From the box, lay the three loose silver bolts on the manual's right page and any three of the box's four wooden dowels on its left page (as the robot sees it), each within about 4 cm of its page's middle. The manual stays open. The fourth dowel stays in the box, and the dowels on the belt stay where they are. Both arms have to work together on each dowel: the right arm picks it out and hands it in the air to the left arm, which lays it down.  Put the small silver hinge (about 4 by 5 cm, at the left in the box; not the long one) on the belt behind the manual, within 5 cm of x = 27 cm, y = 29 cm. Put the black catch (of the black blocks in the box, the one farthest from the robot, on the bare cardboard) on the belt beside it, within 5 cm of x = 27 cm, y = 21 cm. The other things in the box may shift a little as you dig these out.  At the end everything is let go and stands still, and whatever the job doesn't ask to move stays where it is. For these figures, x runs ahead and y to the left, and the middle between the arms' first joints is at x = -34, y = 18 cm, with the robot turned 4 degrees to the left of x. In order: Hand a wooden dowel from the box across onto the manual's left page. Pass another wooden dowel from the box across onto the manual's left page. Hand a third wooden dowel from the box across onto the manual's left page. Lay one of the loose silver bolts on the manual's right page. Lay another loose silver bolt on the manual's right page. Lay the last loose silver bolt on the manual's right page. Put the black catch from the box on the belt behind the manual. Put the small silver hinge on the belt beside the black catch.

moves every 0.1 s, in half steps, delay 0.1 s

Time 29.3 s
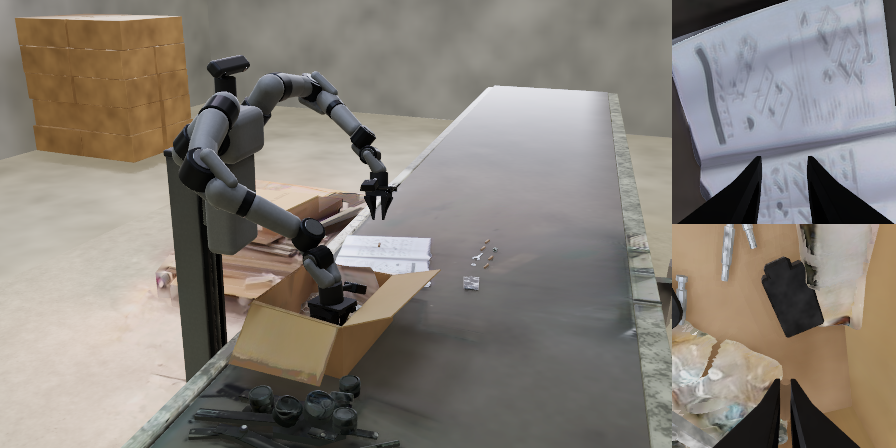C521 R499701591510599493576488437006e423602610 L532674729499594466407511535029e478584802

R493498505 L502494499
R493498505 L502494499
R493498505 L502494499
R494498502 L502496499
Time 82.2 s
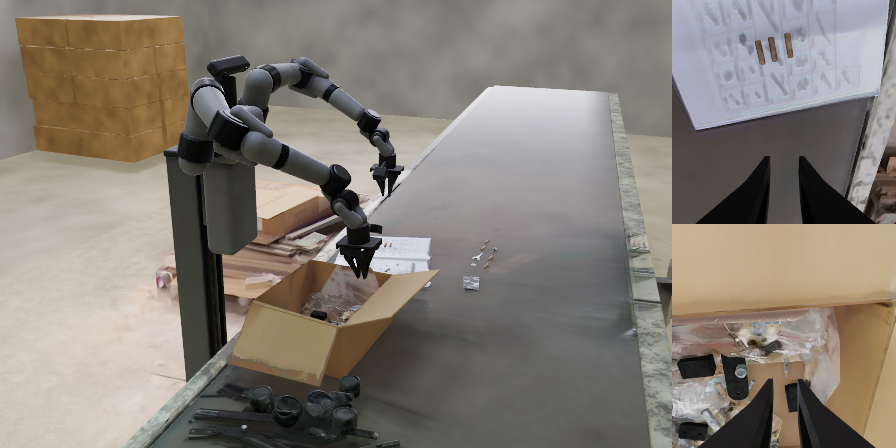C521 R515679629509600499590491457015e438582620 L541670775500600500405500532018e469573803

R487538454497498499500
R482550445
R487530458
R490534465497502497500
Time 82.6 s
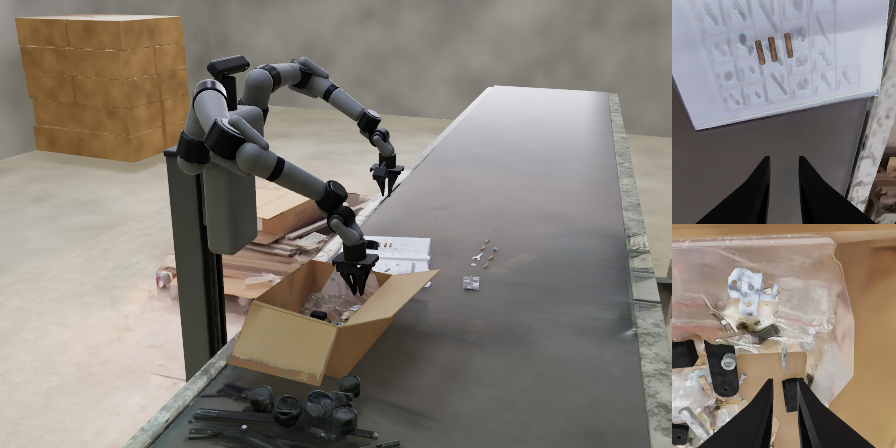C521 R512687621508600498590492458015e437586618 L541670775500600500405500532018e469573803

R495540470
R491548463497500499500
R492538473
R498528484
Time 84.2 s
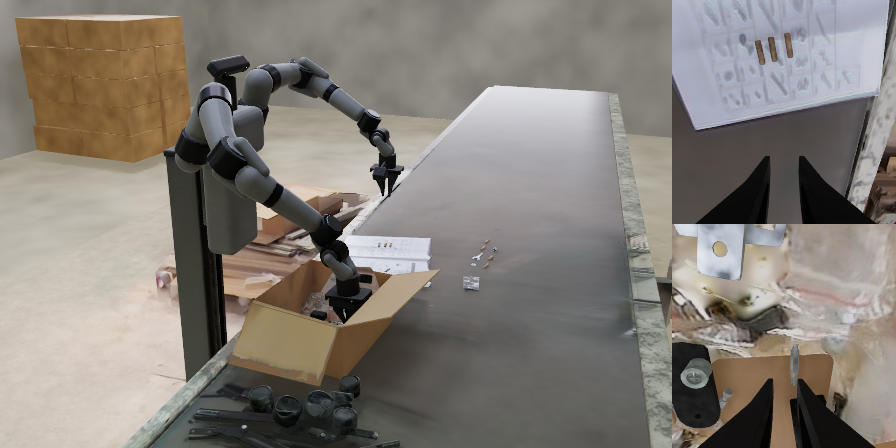C521 R509705612508600497591491458015e438597617 L541670775500600500405500532018e469573803

R509494497
R509494497
R506496498
hold
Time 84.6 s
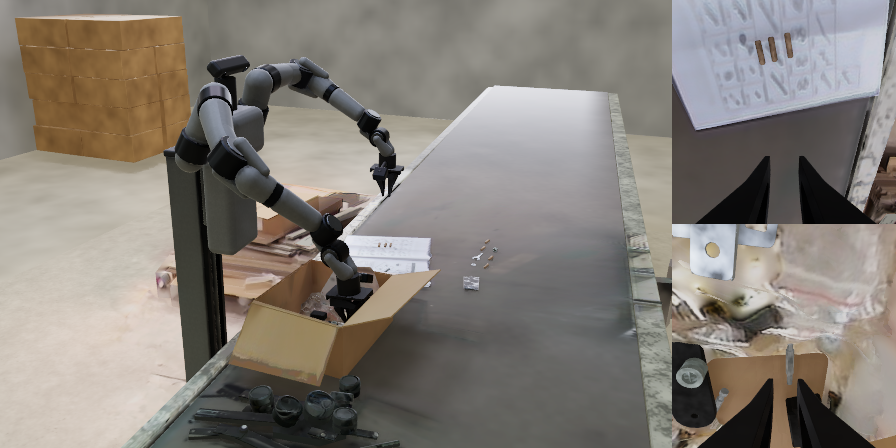C521 R509705612509600496590490458015e438597617 L541670775500600500405500532018e469573803

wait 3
R503510501502500489500
R505520502507500478500
R495528504508502486500
R484528497
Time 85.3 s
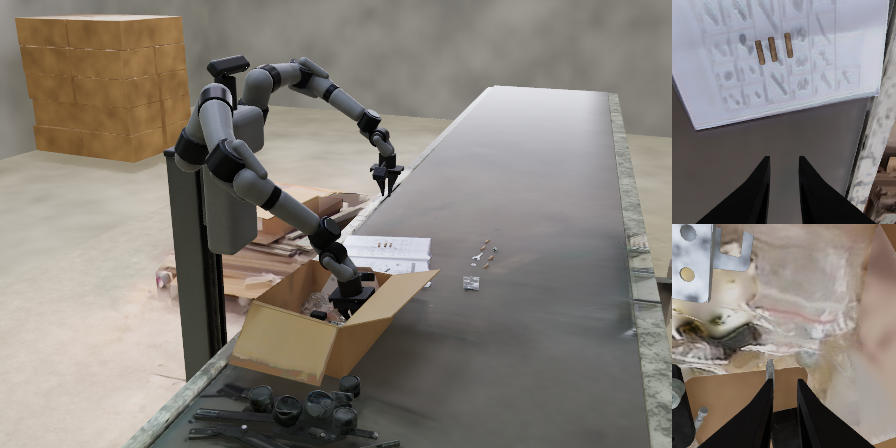C521 R512706613519598498590482459015e437598617 L541670775500600500405500532018e469573803

R496516501
R501512497
R503508501
R498510507
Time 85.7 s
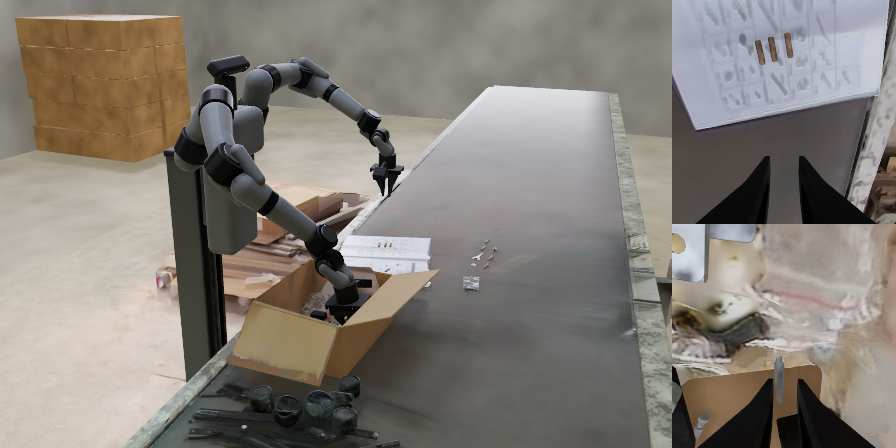C521 R511709611520598499589482457015e437600616 L541670775500600500405500532018e469573803

R498508505501498502485
R499504503501500502485
R497504503
R497504503
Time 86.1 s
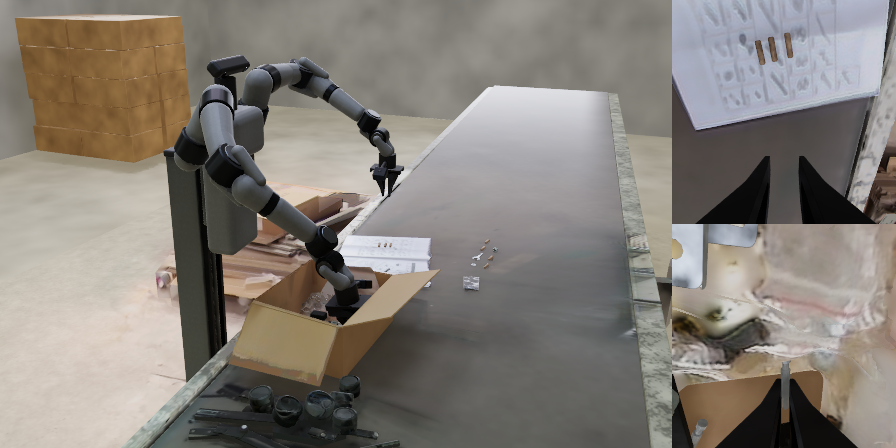C521 R512710612520598499589482458005e437601616 L541670775500600500405500532018e469573803

R497504503
R495488504
R491474505
R491458505
R488454496
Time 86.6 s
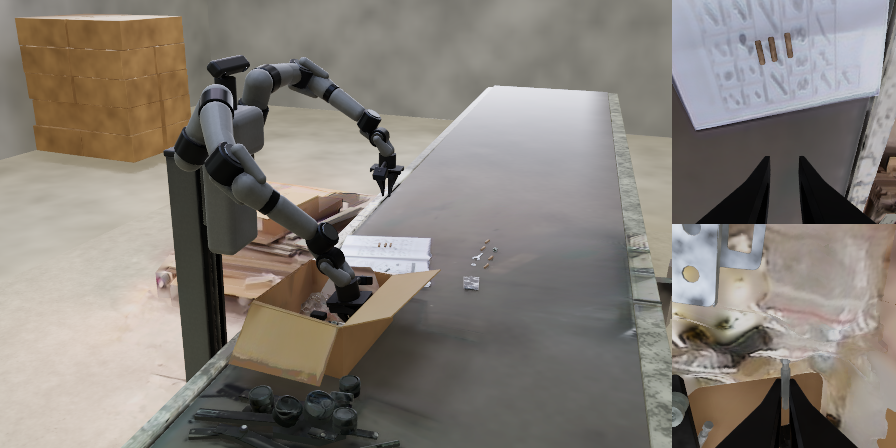C521 R512707614520598500589482459005e437600616 L541670775500600500405500532018e469573803

R488470491
R490488497
R489500500
R490502502
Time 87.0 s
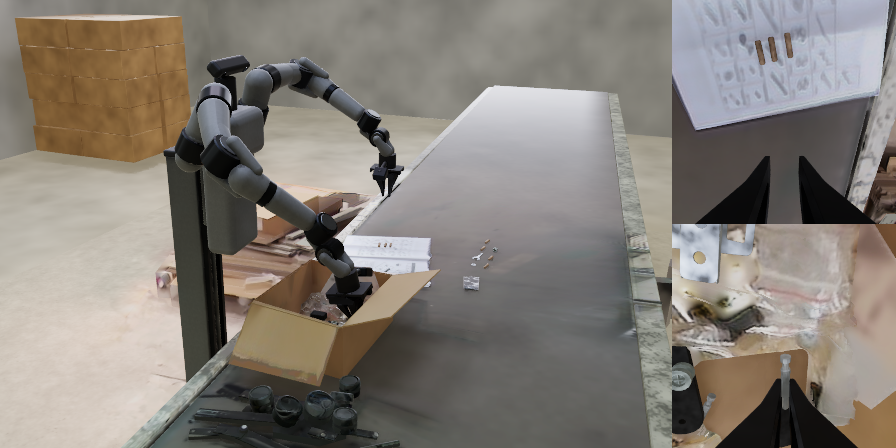C521 R512702613521598499589481459005e435596616 L541670775500600500405500532018e469573803

R489502500
R489500500
R492500501
hold
hold
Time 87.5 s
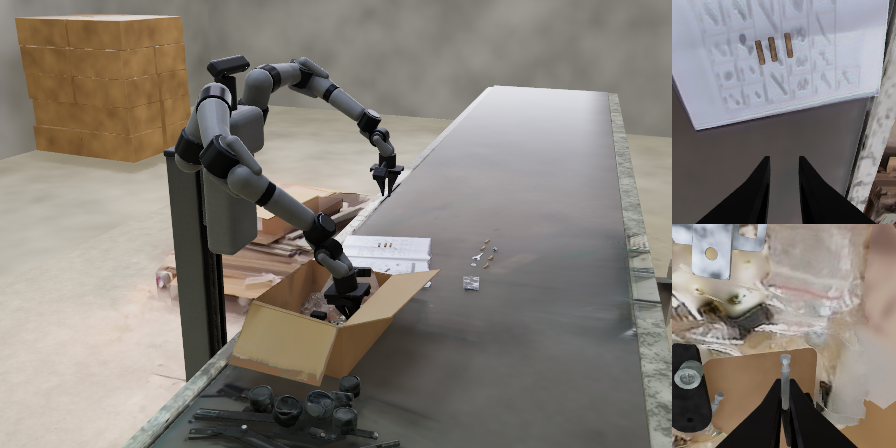C521 R511702613520598500589482458005e434595616 L541670775500600500405500532018e469573803

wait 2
R501470504
R503442508
R515414531
R521406552500504500496
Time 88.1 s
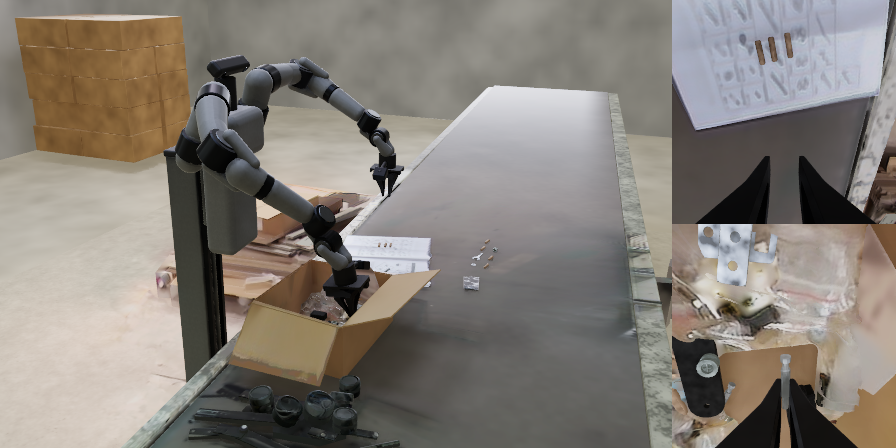C521 R510695615518598500589483458005e433591616 L541670775500600500405500532018e469573803

R524410577503502503496
R526414582501502504496
R527422592501502504496
R530428606503500503496
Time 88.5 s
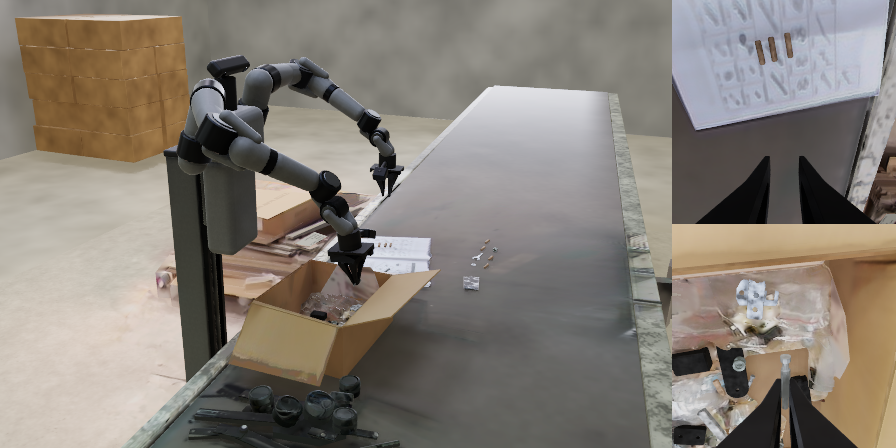C521 R512679628515599500587487453005e433582618 L541670775500600500405500532018e469573803

R529458598504500501496
R525484587
R521504580503500501496
R515506558e532526507
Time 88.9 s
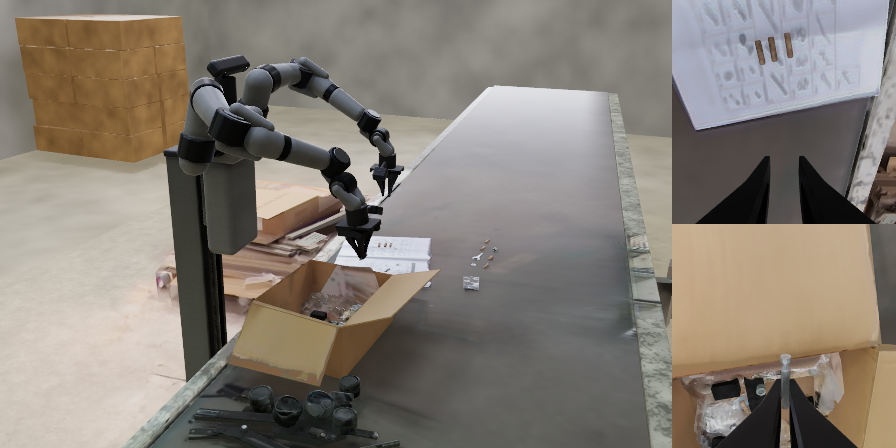C521 R516671645513599502587490452005e440580621 L541670775500600500405500532018e469573803

R519508559502500499496e536532510
R520516565
R522522577500500500496
R520514561
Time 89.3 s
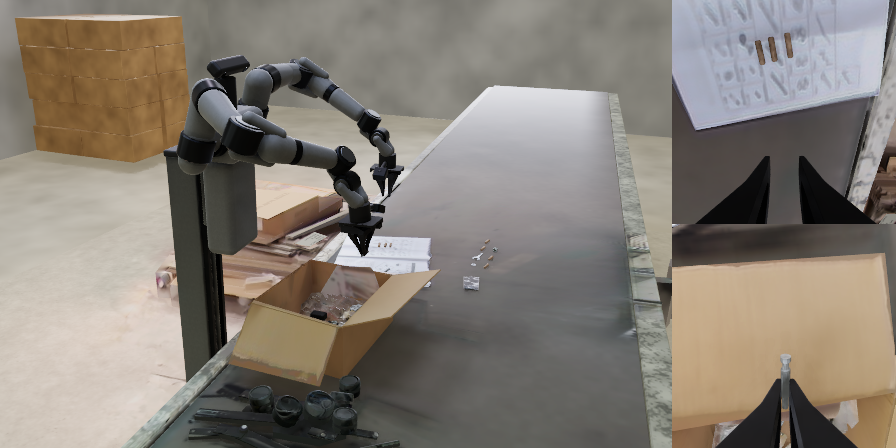C521 R518673657511599502587492451005e446586623 L541670775500600500405500532018e469573803

R521516552502502499496
R522522556503504501496
R525528570503504501496
R518518562
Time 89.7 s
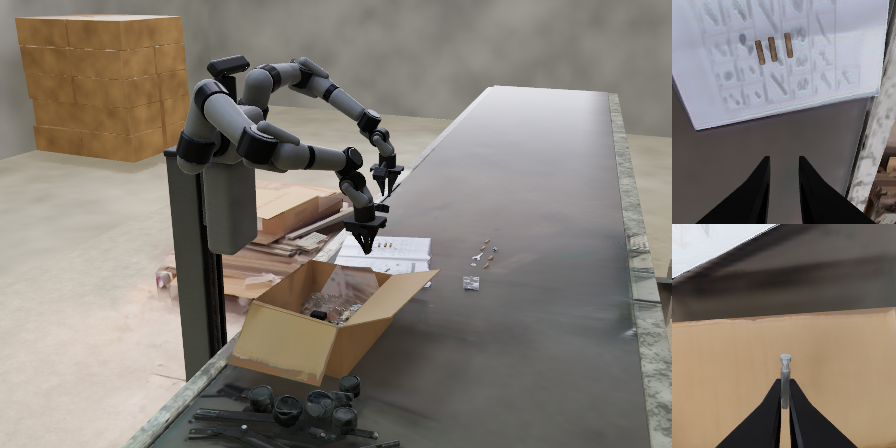C521 R521677668509600503586494449005e454592628 L541670775500600500405500532018e469573803

R521518556
R523522558500504500496
R525528570503504501496
R516518562
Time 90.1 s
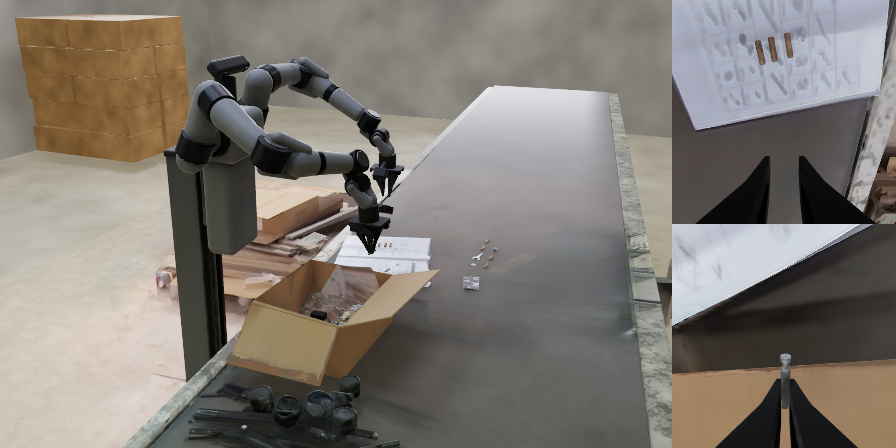C521 R524681678508600503585495448005e461599634 L541670775500600500405500532018e469573803

R518516555502500499496
R521520558500504500496
R526526571503504501496
R519516563e526512548
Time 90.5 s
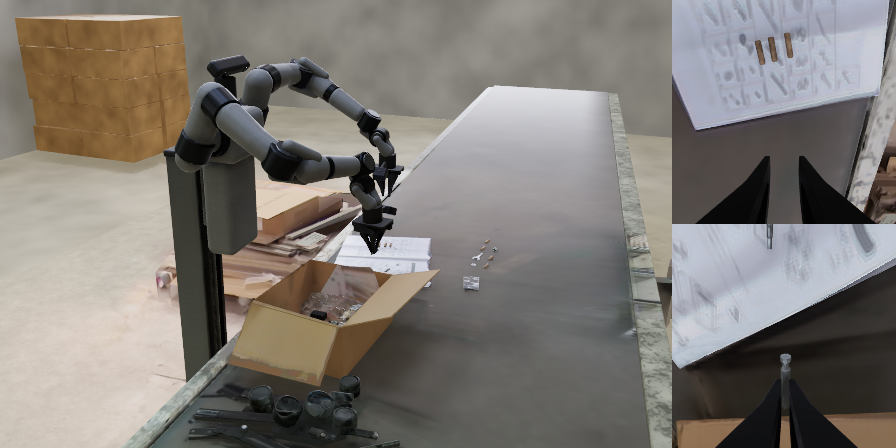C521 R527686689505600505584498446005e467605642 L541670775500600500405500532018e469573803

R519518553e524508549
R523524558499502498496
R523532570503504501496
R514520561
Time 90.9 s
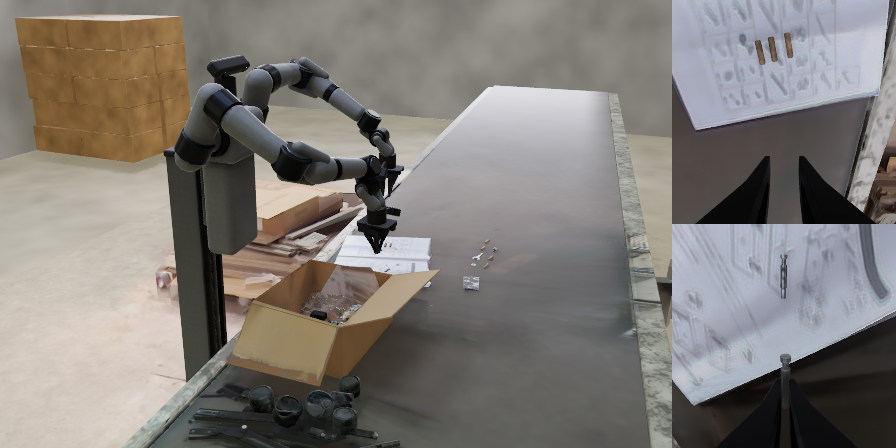C521 R530690700504600506583500444005e471608652 L541670775500600500405500532018e469573803

R516530543
R518546532
R512550528
R505540532e506512540
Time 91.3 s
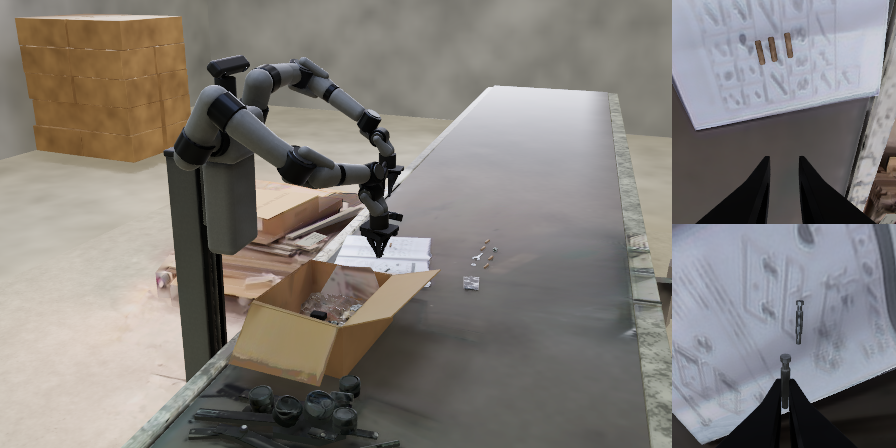C521 R531698707503600506583501444005e474613661 L541670775500600500405500532018e469573803

R511532526e506506534
R510528516
R509524514
R507520512
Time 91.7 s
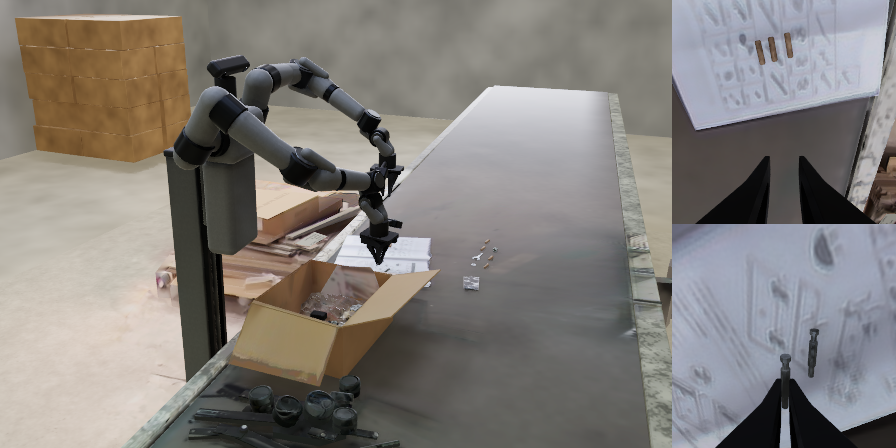C521 R532704711503600507583501444005e475615666 L541670775500600500405500532018e469573803

R507512508
R506510506
R506512506
R504514505
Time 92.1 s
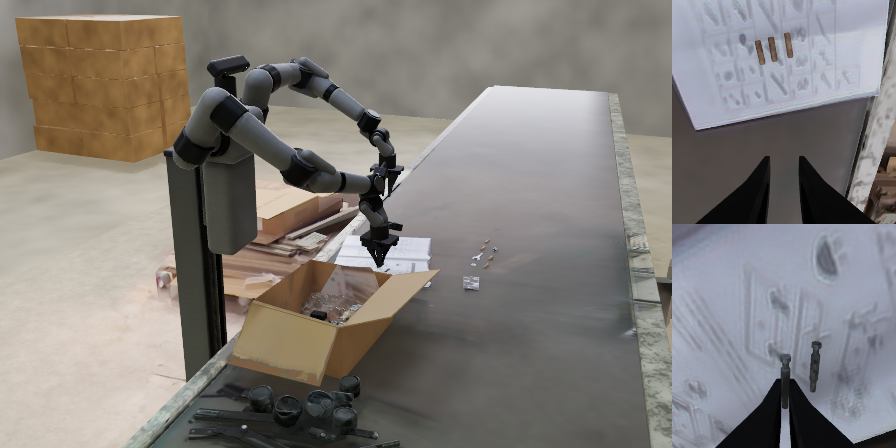C521 R533707711504600507583501444005e475616668 L541670775500600500405500532018e469573803

R504514505
R505512507
R505510507
R505506507
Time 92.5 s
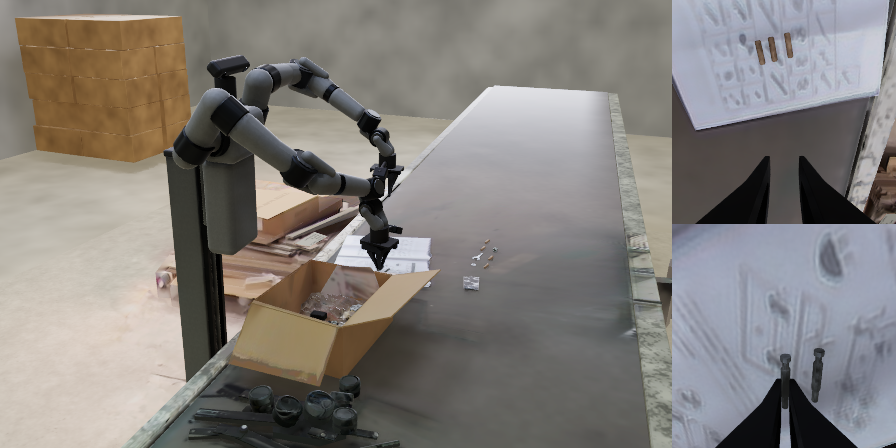C521 R533709712504600507583501444005e474617669 L541670775500600500405500532018e469573803

R504502505
R504502505499498498514
R504502505499498498511
R504500505499498498509
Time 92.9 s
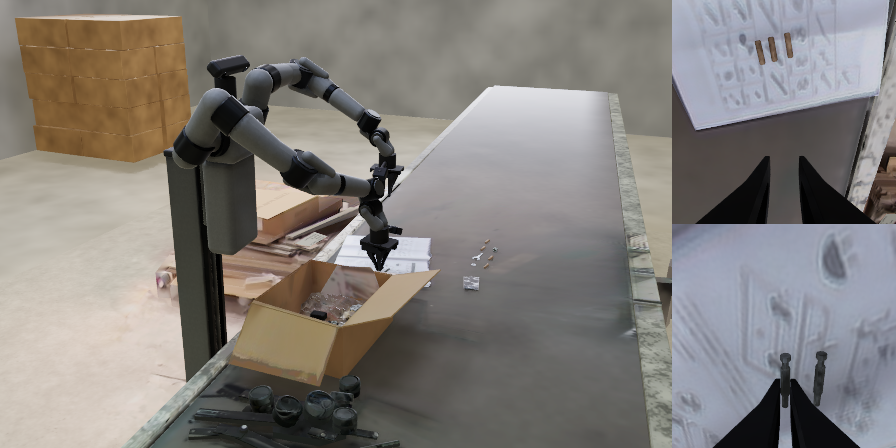C521 R533710712504600506583501444010e474617669 L541670775500600500405500532018e469573803

R503500503
hold
hold
hold
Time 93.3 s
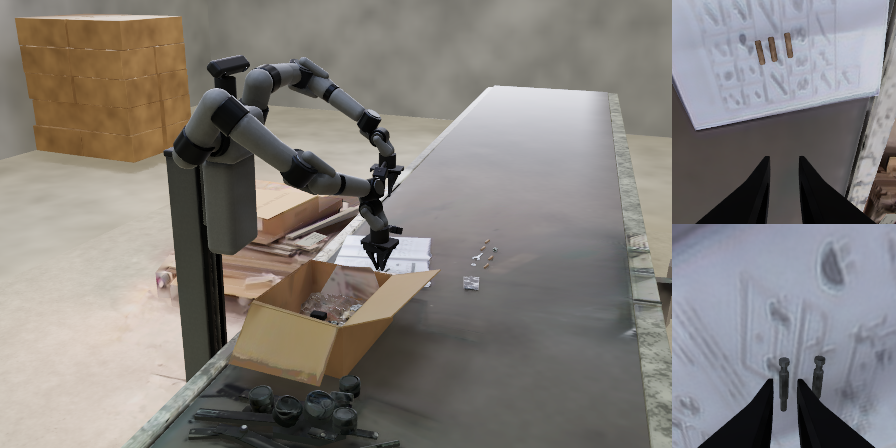C521 R533710712504600506583500445015e475617670 L541670775500600500405500532018e469573803

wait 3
R499482498
R498464494
R494430483
R495414462
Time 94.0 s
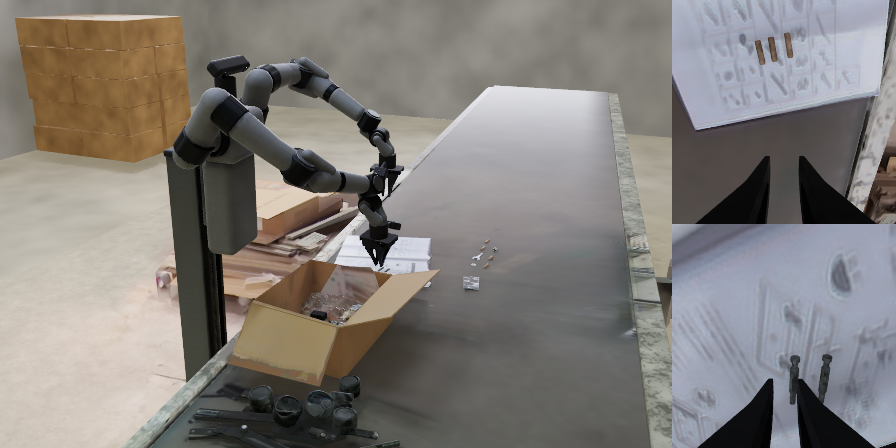C521 R532705714503600508584501446015e474615667 L541670775500600500405500532018e469573803

R492414426497506499500
R484422408497508499500
R481448401496510499500
R484464408496510499500
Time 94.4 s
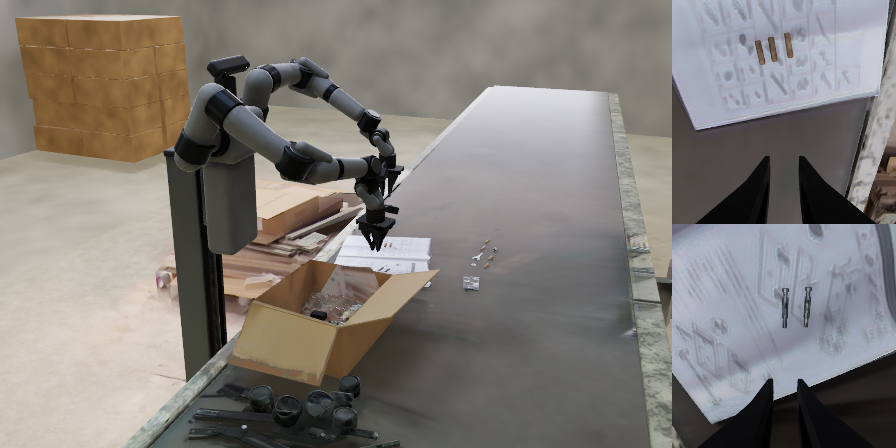C521 R529690703504600508583501445015e472608654 L541670775500600500405500532018e469573803

R480470422496510501500
R488478449498506501500e485464469
R490476448497506499500e483456470
R486472437497506499500
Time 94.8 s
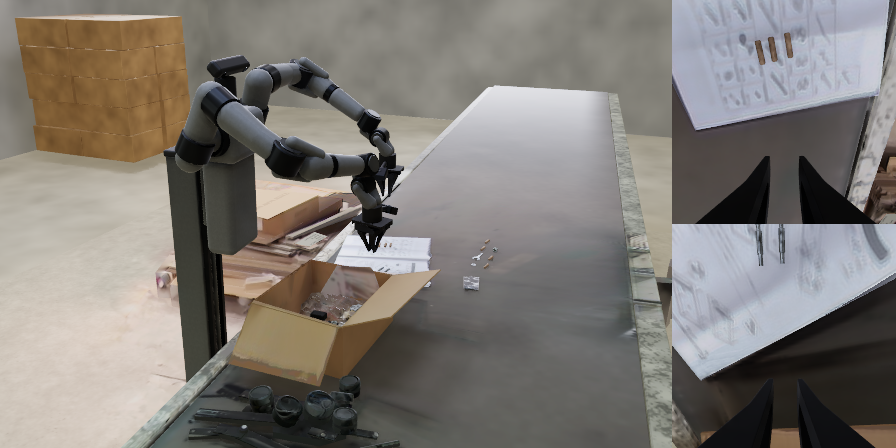C521 R525685691503600507581502441015e467602643 L541670775500600500405500532018e469573803

R483468423497508499500
R488482445497506499500
R483482453498504501500
R477476449501504502500e471456472
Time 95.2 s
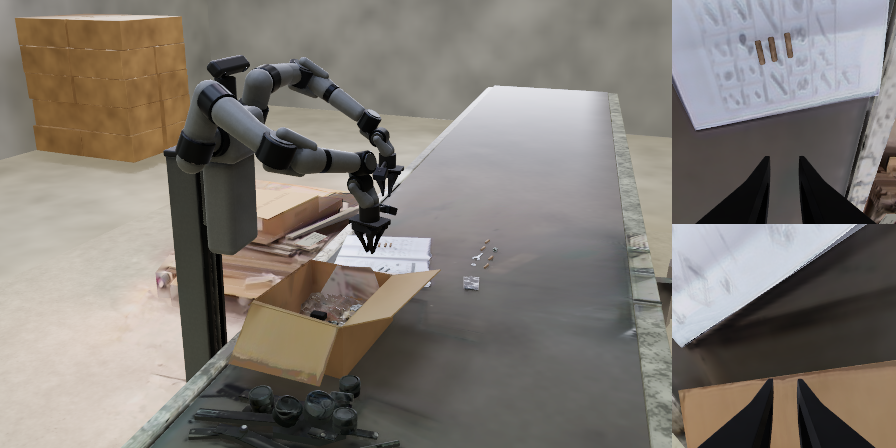C521 R523681679504600504578499438015e463596636 L541670775500600500405500532018e469573803

R476466434501506502500e462448467
R490474444497506499500
R487478454497504499500
R480478450500504500500
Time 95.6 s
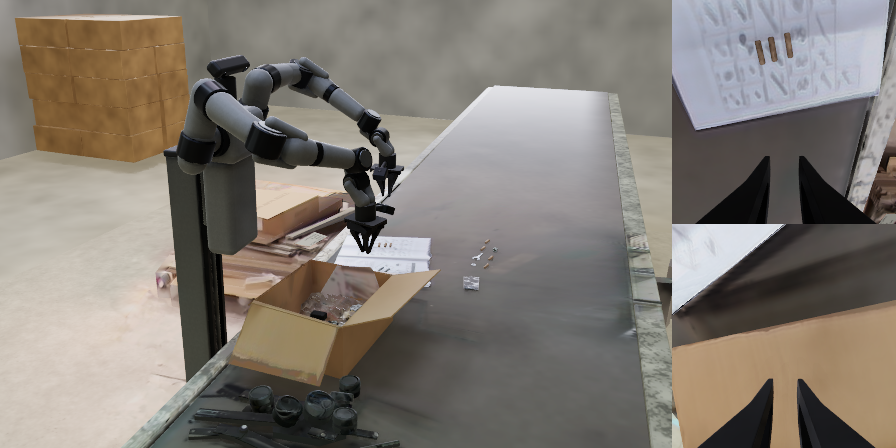C521 R519677669503600504576500435015e457589631 L541670775500600500405500532018e469573803

R477470432
R490476442497506499500
R488482449498506501500
R482484445
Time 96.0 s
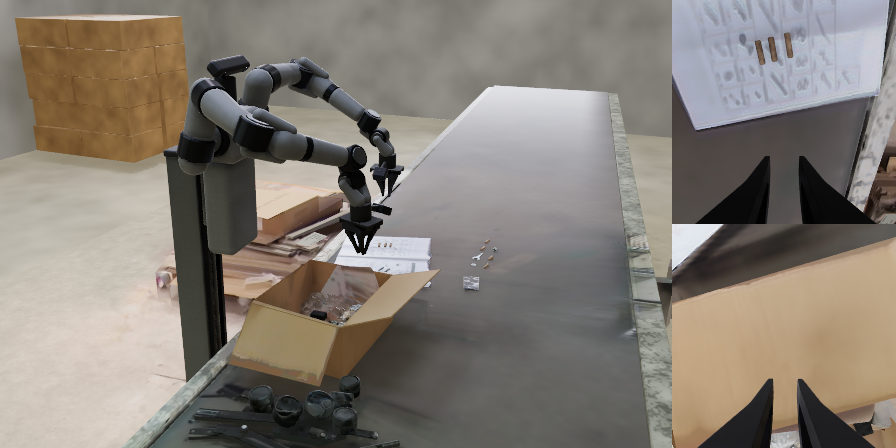C521 R516673659503600504574501433015e451584627 L541670775500600500405500532018e469573803

R480480427497506499500
R488482443496506499500
R487494454497504499500
R483504447500504500500
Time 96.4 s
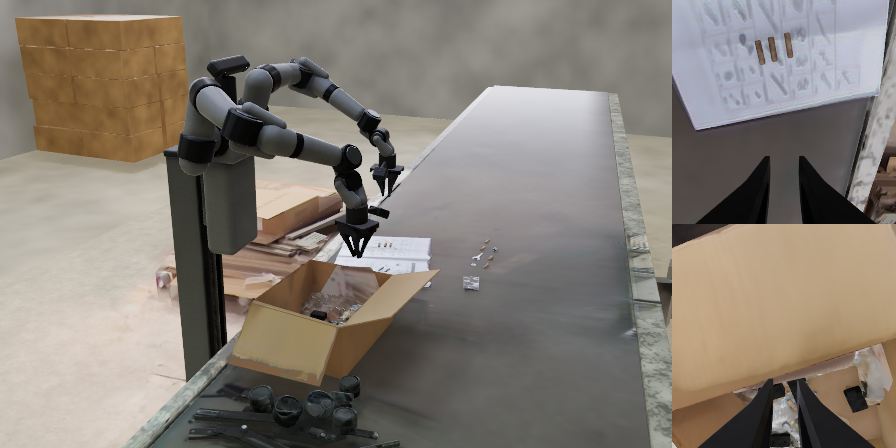C521 R513671648502600503572500431015e445580624 L541670775500600500405500532018e469573803

R477508425498508501500
R484502444498506501500
R490514455497506499500
R489530451497506499500
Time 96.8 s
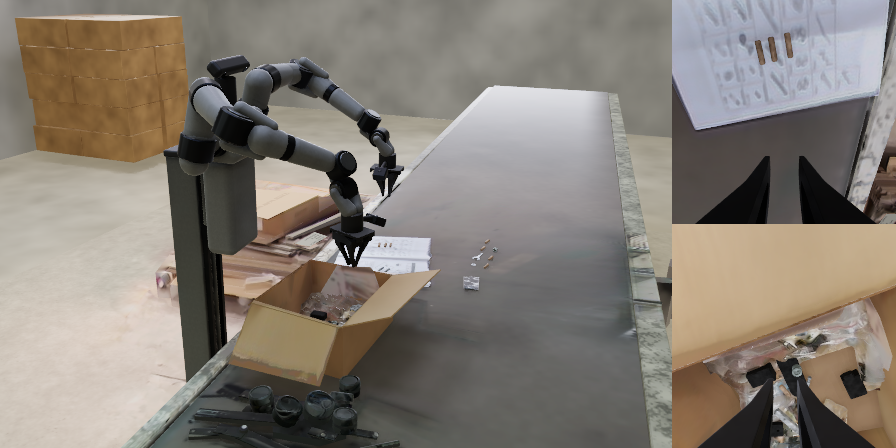C521 R510674638502600502571500429015e441580622 L541670775500600500405500532018e469573803

R483546440498508501500
R483532453499506503500
R485530459498506501500
R488536455
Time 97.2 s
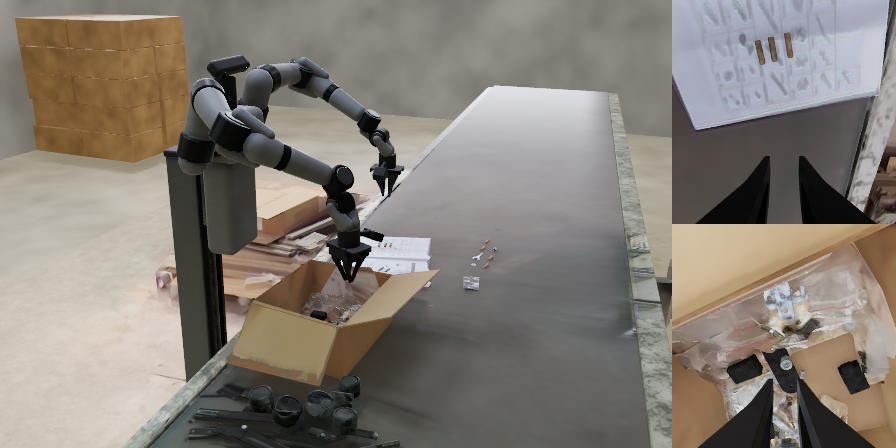C521 R507681630501600502568501427015e439583620 L541670775500600500405500532018e469573803

R483550440498508501500
R484532455498508501500
R486536467498506501507
R493542469499504498507
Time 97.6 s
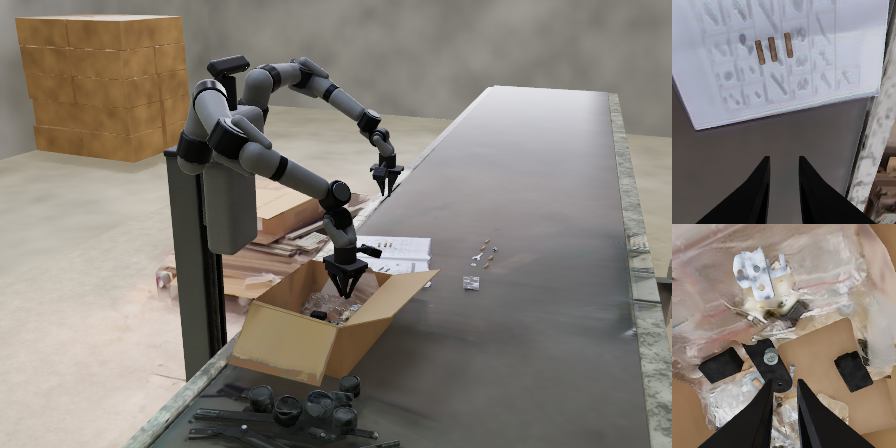C521 R505688622501600501566501425016e438586619 L541670775500600500405500532018e469573803

R491548463498506501505
R492538473
R500528483
R505524496
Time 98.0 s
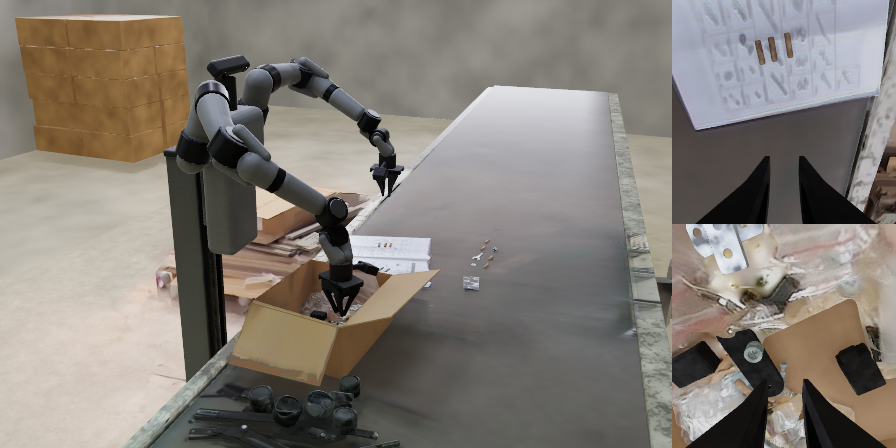C521 R502697615499600501564501423022e439591618 L541670775500600500405500532018e469573803

R506522500
R508516497
R509512495
R509510495
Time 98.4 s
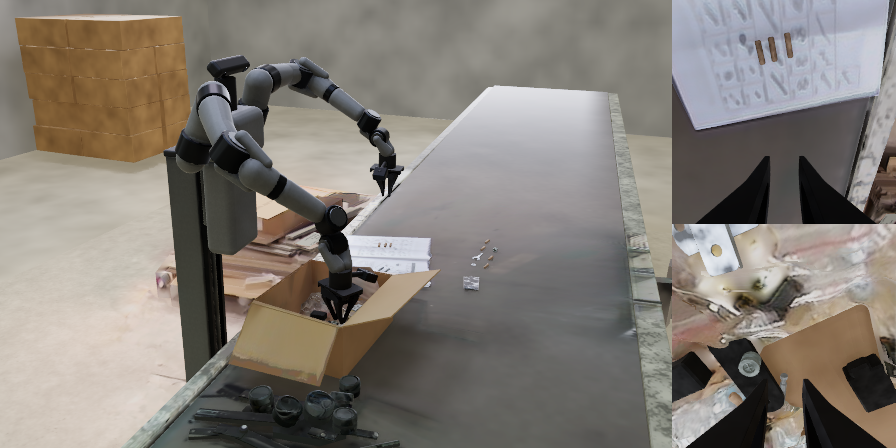C521 R501702615499600501564502423022e439594618 L541670775500600500405500532018e469573803

R507508495
R508508497
R509508495
R509506497
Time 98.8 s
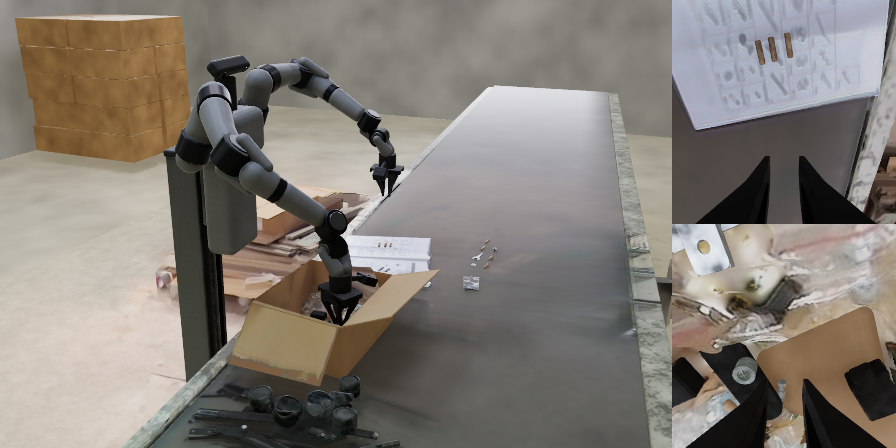C521 R501704615499600501564502423022e440595618 L541670775500600500405500532018e469573803

R508502497
R508498497
R509496497
R509496497
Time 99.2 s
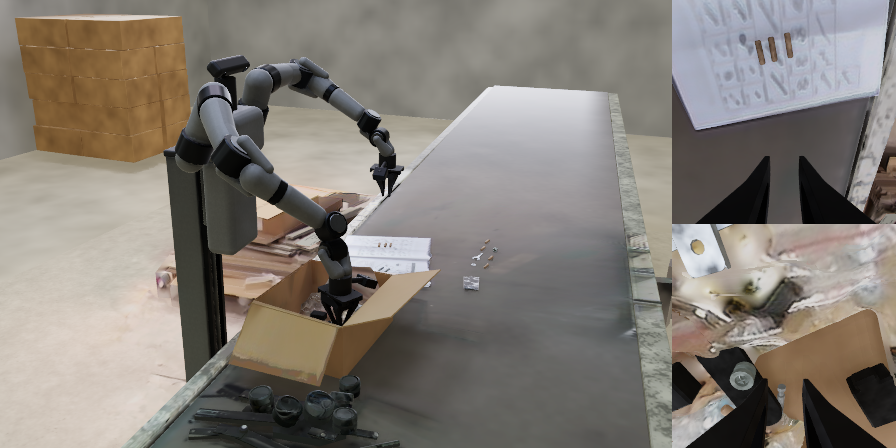C521 R501705615499600501564502423022e440596618 L541670775500600500405500532018e469573803

R506496498
hold
hold
R499510503499500498494
R498522507500500500494
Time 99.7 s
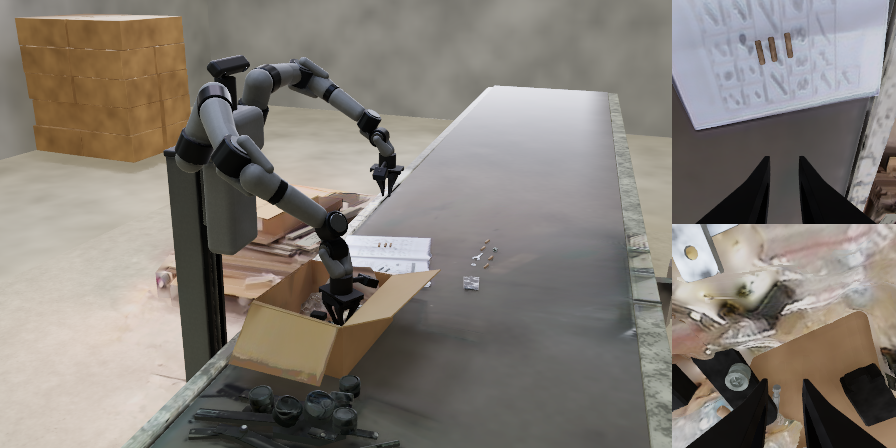C521 R502705614500600500564500423021e440596618 L541670775500600500405500532018e469573803

R495526508
R496524506
R501516502
R500512500
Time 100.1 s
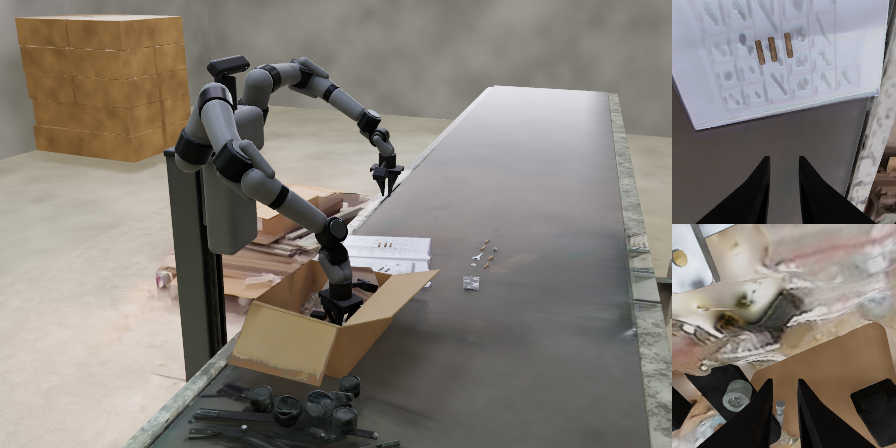C521 R502709615500600501564500423016e441599619 L541670775500600500405500532018e469573803

R499510503
R499510503
R494508500
R489506498
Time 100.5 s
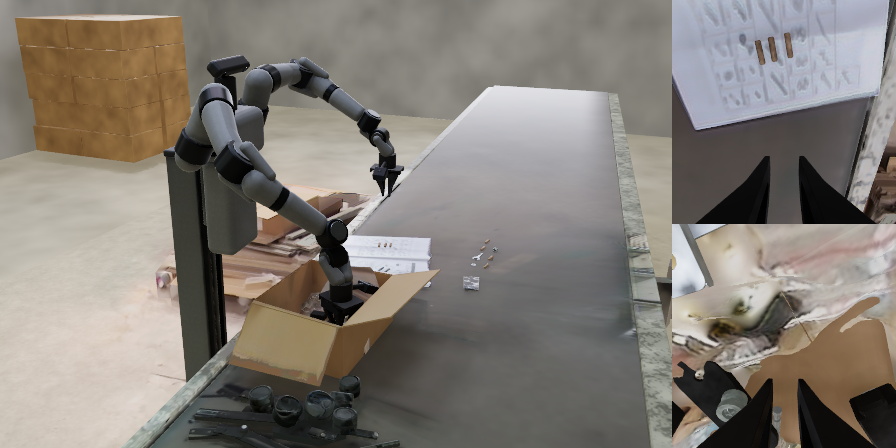C521 R502710615500600500564500423016e442600619 L541670775500600500405500532018e469573803

R483506495
R482506496
R479506495
R476506492
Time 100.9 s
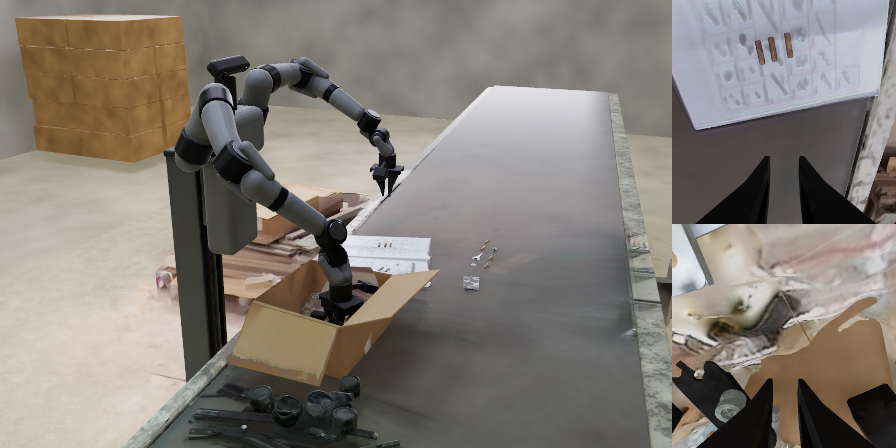C521 R502710615502600501564499423016e441600619 L541670775500600500405500532018e469573803

R475506490
R474506488
R481506494501500502484
R488504502501500502484
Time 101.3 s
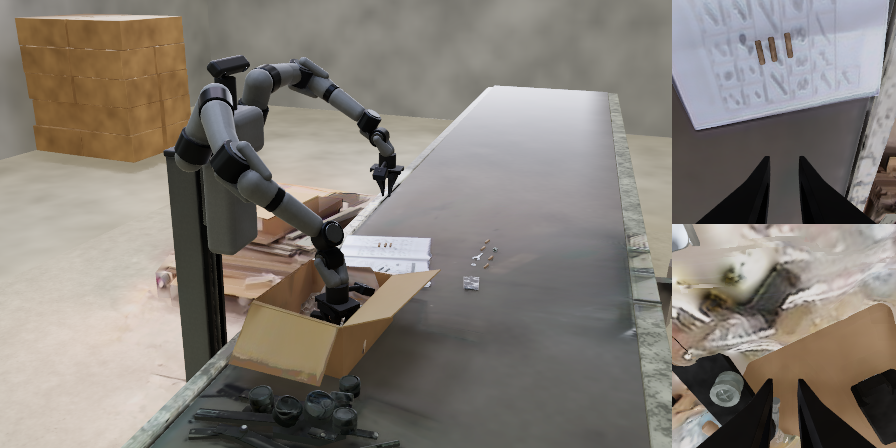C521 R500710612501600500564499423009e440599618 L541670775500600500405500532018e469573803

R489504504
R491502503
R491504503
R491502503
R498500494
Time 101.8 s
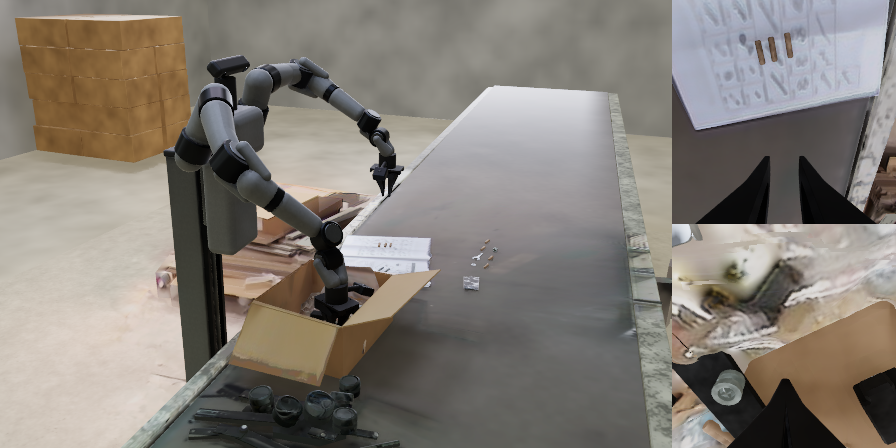C521 R500710613501600500564499423000e439599618 L541670775500600500405500532018e469573803

R503498486
R506488483
R509478478
R509462488
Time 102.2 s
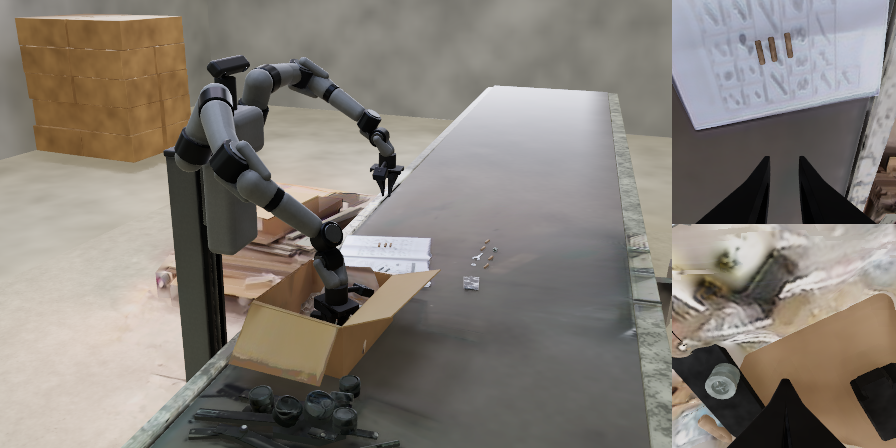C521 R500710611500600501564500423000e439598618 L541670775500600500405500532018e469573803

R507448489
R500464494
R497484499
R495498504
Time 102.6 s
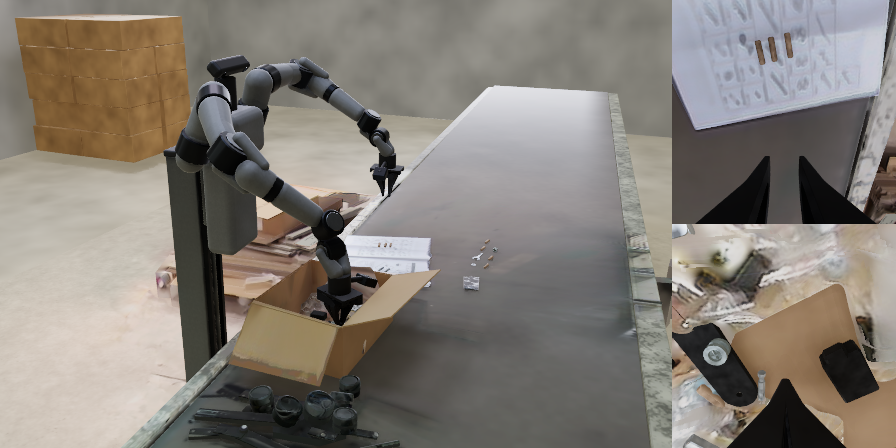C521 R502702609502600499565498424000e438594618 L541670775500600500405500532018e469573803

R495500504
R495500504
R495500504
hold
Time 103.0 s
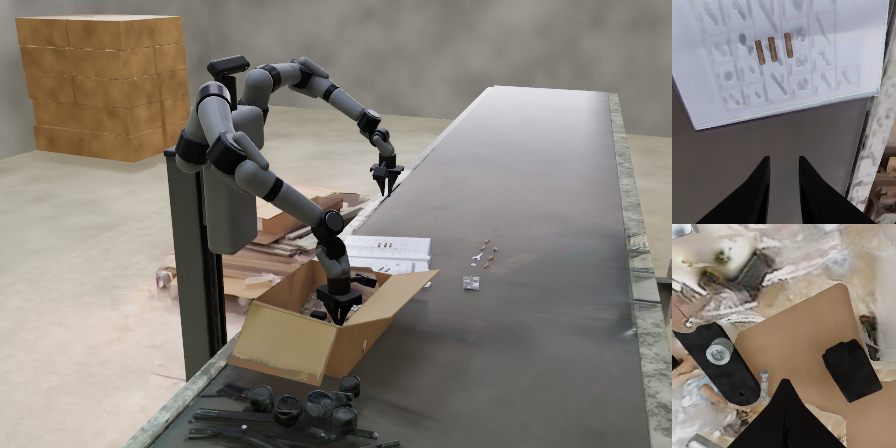C521 R501703610501600500564499424000e438594618 L541670775500600500405500532018e469573803

hold
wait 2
R503510514500500500514
R507516525500500500509
R508514523499500498507
